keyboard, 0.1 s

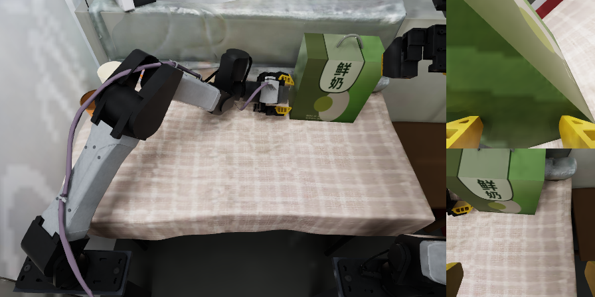R 326 283 360, -2 80 60, 100 3 0, 93. L 174 508 532, 97 21 8, -9 66 -74, 58. Camera 560, -1 82 57, 100 1 0

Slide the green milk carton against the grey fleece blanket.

L> d3 f1 w2
